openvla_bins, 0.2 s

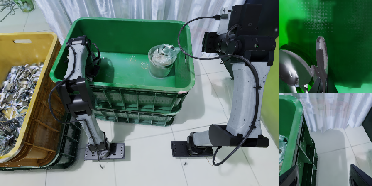R 282 -201 584, 5 -38 92, 100 3 -4, 59. L -265 -80 831, -10 50 86, 97 23 -3, 6. Camera 941, -2 -48 -87

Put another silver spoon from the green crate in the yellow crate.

128 128 128 128 128 128 156 141 127 127 130 128 129 0
